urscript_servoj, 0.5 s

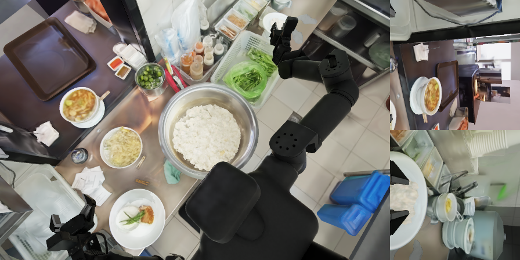R joints -57 -97 106 -82 -118 -35 -29, 321 -852 199, 49 -83 -28, -86 -51 0, 33. L joints 1 14 28 -146 5 68 -39, 465 338 308, 94 -24 -24, -26 -97 -3, 107. Camera 163 8 1059, 16 -19 -97, -77 -63 0
servoj([-1.0006, -1.6921, 1.8532, -1.4367, -2.0515, -0.6148, -0.5014]) # right
rq_move(176) # right
servoj([0.0214, 0.2370, 0.4864, -2.5471, 0.0890, 1.1942, -0.6733]) # left
rq_move(0) # left

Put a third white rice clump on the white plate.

servoj([-0.9914, -1.6087, 1.8820, -1.3183, -2.1219, -0.6259, -0.4379]) # right
rq_move(140) # right
